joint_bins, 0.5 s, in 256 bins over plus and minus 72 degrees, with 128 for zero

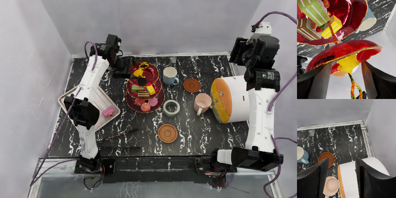R joints -8 76 97 -39 -2 0, 379 -361 408, 94 -13 -32, -14 -99 0, 48. L joints -16 117 127 -77 20 -97, 413 84 254, 26 -42 -87, 92 -16 35, 52. Camera -161 9 965, 50 2 -86, -1 -100 -3

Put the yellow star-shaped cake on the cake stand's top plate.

128 128 128 128 128 128 130 129 128 130 126 129 128 146
